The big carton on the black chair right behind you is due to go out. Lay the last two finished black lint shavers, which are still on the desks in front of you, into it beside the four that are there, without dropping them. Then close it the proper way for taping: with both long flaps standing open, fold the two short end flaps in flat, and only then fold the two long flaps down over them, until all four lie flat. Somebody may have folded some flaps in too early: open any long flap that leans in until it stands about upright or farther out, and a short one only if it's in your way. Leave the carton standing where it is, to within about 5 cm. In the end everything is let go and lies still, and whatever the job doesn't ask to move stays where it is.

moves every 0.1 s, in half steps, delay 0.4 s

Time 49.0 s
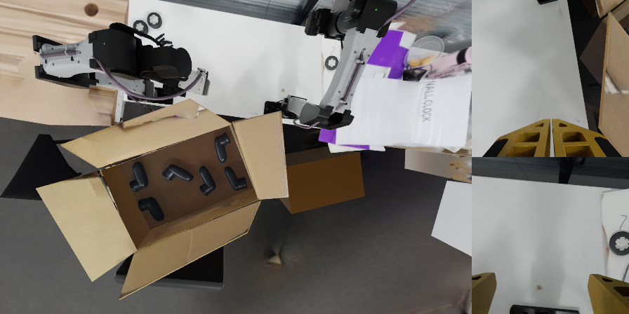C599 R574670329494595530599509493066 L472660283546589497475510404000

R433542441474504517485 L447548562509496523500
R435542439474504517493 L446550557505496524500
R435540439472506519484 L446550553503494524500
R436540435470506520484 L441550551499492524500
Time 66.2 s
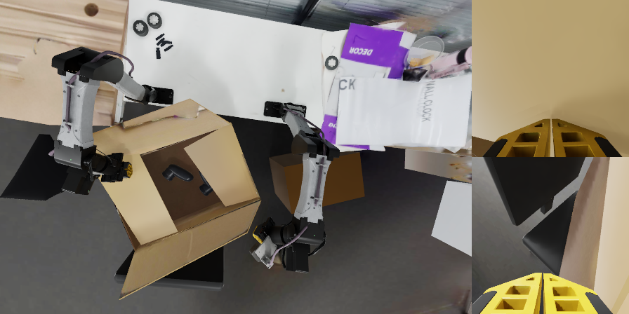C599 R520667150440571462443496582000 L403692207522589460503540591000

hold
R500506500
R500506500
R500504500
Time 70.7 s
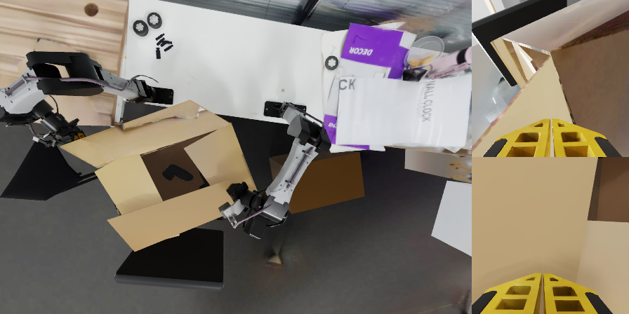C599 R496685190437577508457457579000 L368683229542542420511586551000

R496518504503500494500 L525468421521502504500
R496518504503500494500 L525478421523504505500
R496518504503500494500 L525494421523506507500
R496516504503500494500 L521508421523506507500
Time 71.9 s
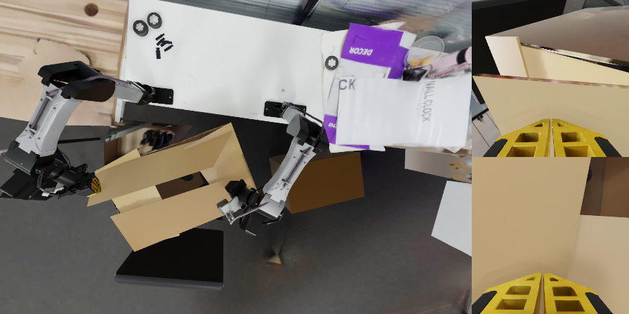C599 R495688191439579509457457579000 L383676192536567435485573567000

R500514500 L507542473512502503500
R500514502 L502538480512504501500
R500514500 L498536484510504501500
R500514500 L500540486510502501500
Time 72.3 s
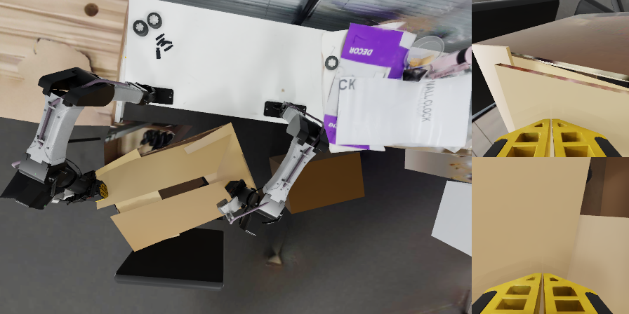C599 R495688191439579509457457579000 L385682187532572439482568571000

R500514500 L503540488510502499500
R500514500 L503542490512502499500
R500514500 L503542492512502497500
R500514500 L505544491512502497500
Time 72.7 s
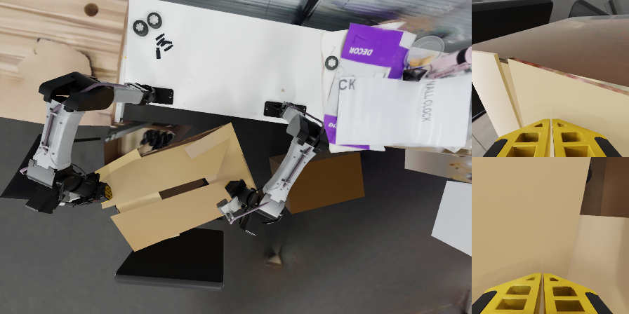C599 R495688191439579509457457579000 L386685184529575441480565573000

R500514500 L505542491512502497500
R500514500 L505536493510502497500
R500514500 L503530494510502497500
R500514500 L502526496507502495500
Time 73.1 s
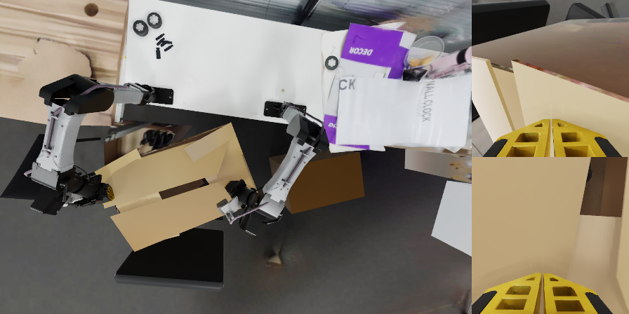C599 R495688191439579509457457579000 L386688183528577442479564574000

R500514500 L502524496507502495500
R500514500 L502524496507502495500
R500514500 L502524496507502495500
R500514500 L502520498506502495500
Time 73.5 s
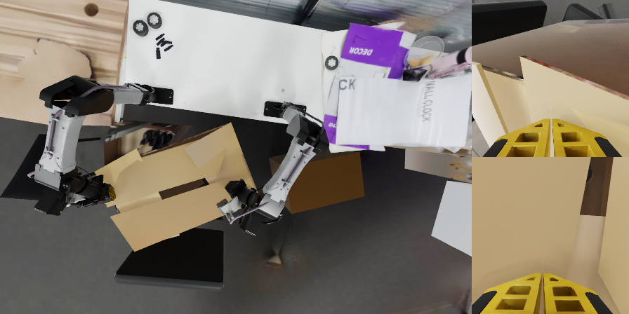C599 R495688191439579509457457579000 L386689183528578443478562575000

R500514500 L502512498
R500514500 L502512498
R500514500 L502512500
R500514500 L502512500
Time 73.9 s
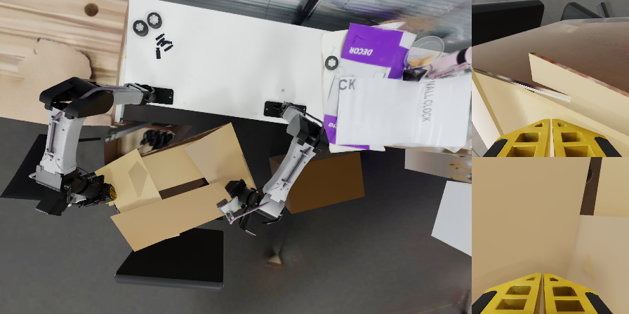C599 R495688191439579509457457579000 L386691182528578444479561576000

R500514500 L502512500
R500514500 L502512500
R500514500 L502512500
R500514500 L502512500
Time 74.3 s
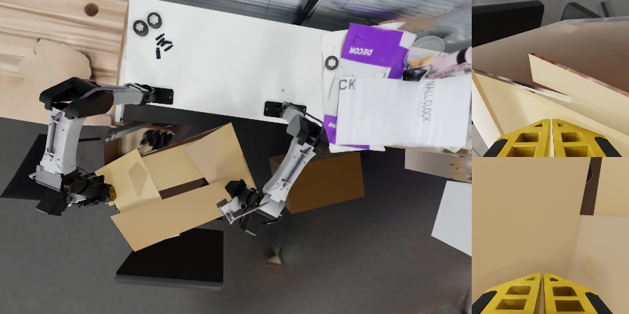C599 R495688191439579509457457579000 L386691182528578444480562576000

R500514500 L502512502
R500514500 L502512502
R504492500502500498500 L500498504
R510470499502498498500 L499482506
R520444502498498500526 L493462511502498500514
R524418497493498505526 L490440515500498502509
R530402499489498509540 L472418517495500507538
R539394506487500512535 L457402515487500510532
R539406504485500512540 L445400514483502512540
R530414499481500514539 L449414514483500512540
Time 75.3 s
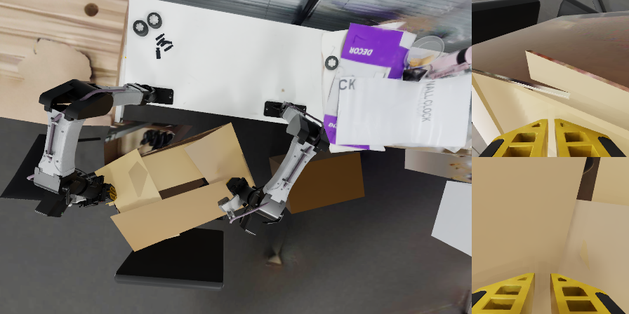C599 R497686195444582513454456577018 L387690183530580448481558579007

R520424500480502514524 L461430511485498510539
R518434498483500514507 L471440509485496508520
R516438498483500514500 L475444509485496508506
R516440496483500514500 L481444508485498506500
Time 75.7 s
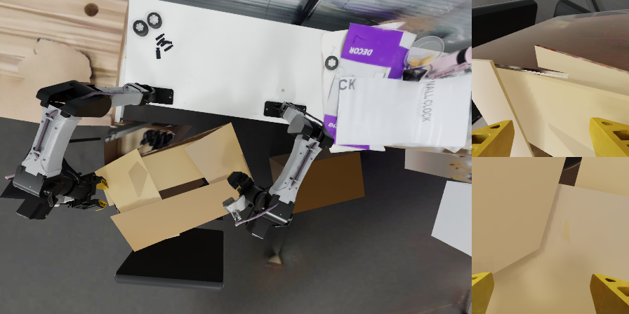C599 R502678197445582515452455575078 L382681187529581449483556581064

R514440498483500514500 L483444506487498506500
R514440498485500514500 L485444506487498506500
R514440498485500514500 L483446506485498506500
R514440496483500514500 L483448508485498506500
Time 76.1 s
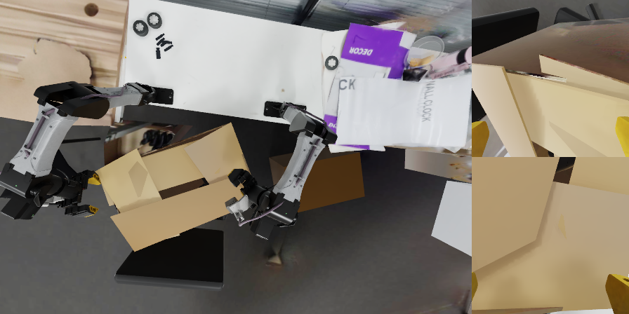C599 R504675198445582513453456576093 L378678188527581449482557580093

R509444495483500514500 L489450507486496504500
R507444495483500514500 L493454505486496504500
R507448493485500514500 L496456502486496504500
R507448493485500514500 L496458504486498504500
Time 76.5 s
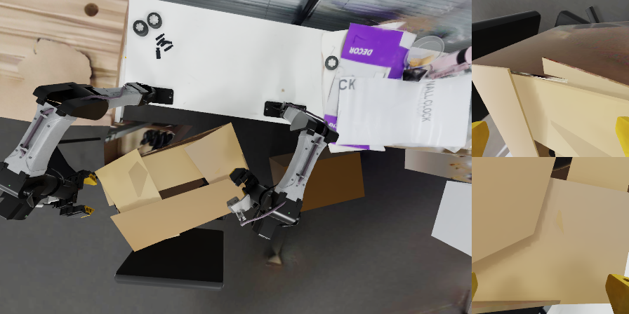C599 R505674199445582514452456576093 L376676189526581448482557580093

R507450493485500514500 L496458504486498504500
R507450493485500514500 L496458504486498504500
R504458498489502511500 L496462504489498505500
R498472502493502509500 L500468504491498505500
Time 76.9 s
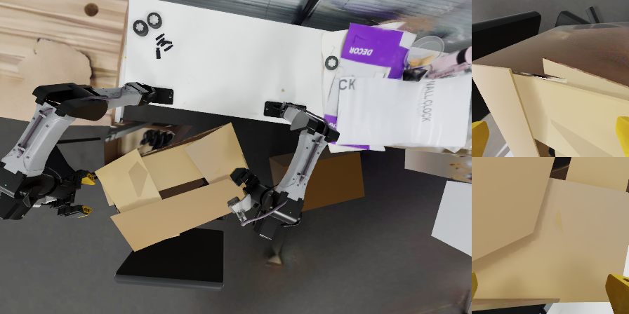C599 R506673199445582513453456576093 L375675189527581448482557580093

R496488502499502506500 L503476506492498503500
L505480506
L502484504
R500504498 L502492502
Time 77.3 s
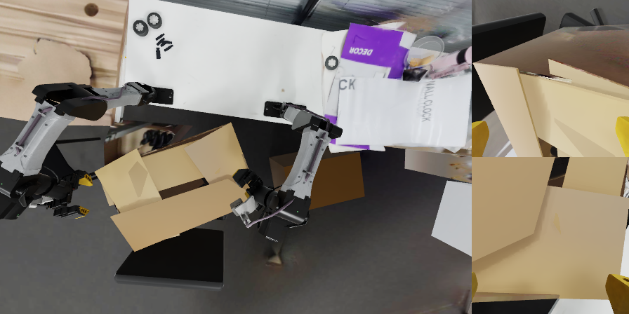C599 R507668199442581508454459579093 L374673189527580446481559578093

R500504498
R500504498
R500504498
R500504498
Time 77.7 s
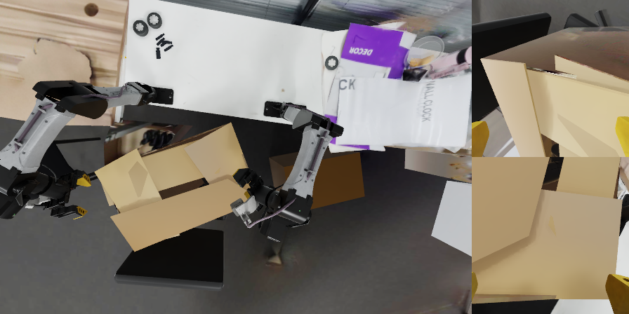C599 R507666199440580508455458579093 L375670189526578444480562576093

R500504498
R500504498
R500504498
R500504498
R500504498
R500504498
R500504498
R500504498
R500504498
R500504498
R500504498
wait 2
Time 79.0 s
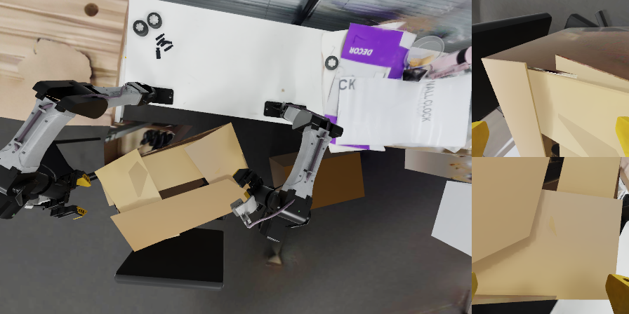C599 R507667199440580509455458579093 L375670189526578443480562576093

done
